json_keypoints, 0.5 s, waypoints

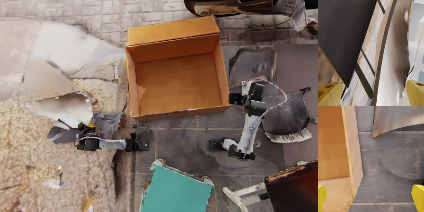R 276 -358 294, 43 0 -90, 0 -100 1, 94. L 154 686 1, 79 54 -29, 12 32 94, 70. Camera 13 11 1443, 18 8 -98, 1 -100 -8
{"right": {"points": [224.9, -357.6, 402.6, 276.2, -300.9, 293.9, 276.6, -415.3, 294.6]}, "left": {"points": [59.2, 620.9, 35.0, 159.7, 700.2, 43.2, 148.9, 671.2, -41.7]}}

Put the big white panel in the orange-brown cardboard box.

{"left": {"points": [59.2, 621.5, 34.7, 156.6, 689.9, 13.8, 153.0, 680.7, -13.2]}}
